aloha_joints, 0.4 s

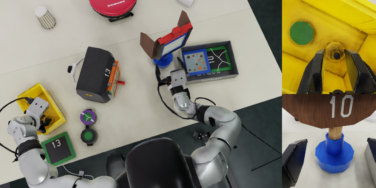R joints -41 -50 80 15 64 -42 -42, 374 -171 78, 100 0 -4, 0 -100 0, 81. L joints -54 68 -55 44 -28 21 -60, 303 323 39, 24 -24 -94, -71 -70 0, 27. Camera 81 20 955, 23 -7 -97, -28 -96 0
[-0.935, 1.191, -0.965, 0.765, -0.486, 0.359, -1.040, 0.33, -0.716, -0.866, 1.388, 0.262, 1.112, -0.736, -0.734, 0.99]

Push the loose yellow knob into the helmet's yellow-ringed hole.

[-0.929, 1.182, -0.973, 0.779, -0.480, 0.350, -1.041, 0.32, -0.716, -0.866, 1.388, 0.262, 1.112, -0.736, -0.734, 1.00]
